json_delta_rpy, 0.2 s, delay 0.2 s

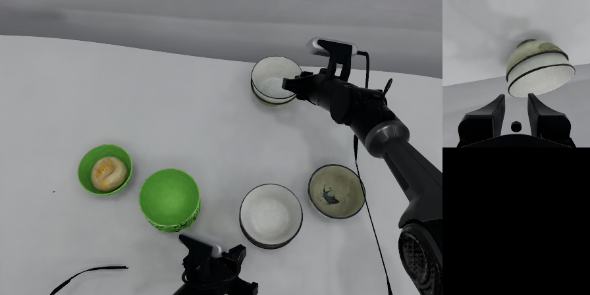R 610 -137 120, 65 23 -72, -9 97 22, 28. L 261 -35 52, 66 -49 -57, 29 87 -41, 0. Camera 163 -7 751, 40 4 -91, 11 -99 0

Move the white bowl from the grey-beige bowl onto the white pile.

{"right": {"position": {"x": 5.3, "y": -0.4, "z": -2.2}, "rotation": {"roll": 0.0, "pitch": -0.4, "yaw": -0.5}, "grip": 0.29}, "left": {"rotation": {"roll": 0.0, "pitch": 0.0, "yaw": 0.1}}}
